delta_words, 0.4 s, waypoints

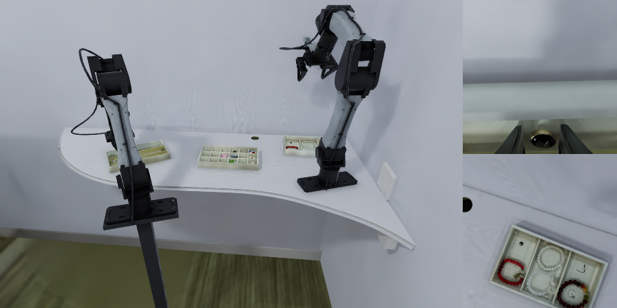R 306 261 1053, -12 88 45, 96 -1 26, 98. L -430 543 949, 0 100 0, 88 0 47, 23. Camera 561, 0 50 87, 100 0 0

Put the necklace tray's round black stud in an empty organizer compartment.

L right 1 down 1 away 1 tipaway 0 close 16
